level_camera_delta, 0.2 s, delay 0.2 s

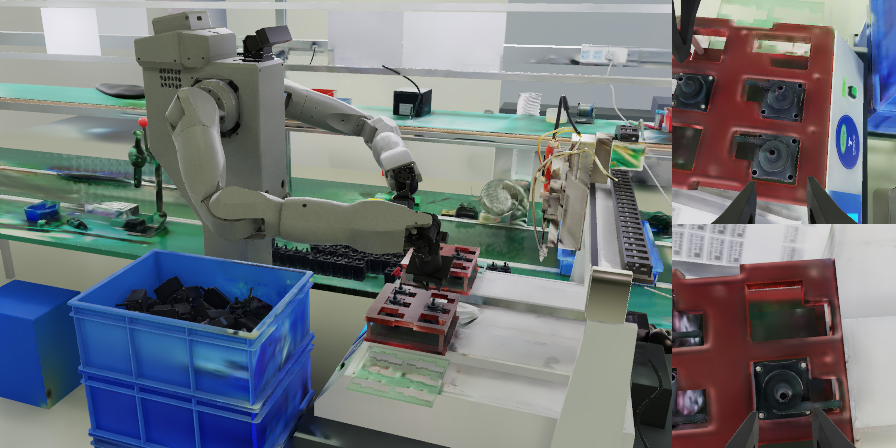R 241 686 1428, 21 87 45, 91 -1 -41, 28. L 169 649 1569, -13 72 -69, -97 4 22, 27. Camera 1017, 0 34 94, 100 0 0

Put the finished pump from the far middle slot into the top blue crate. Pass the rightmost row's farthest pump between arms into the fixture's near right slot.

R500500500500500500501 L476493579478481507501
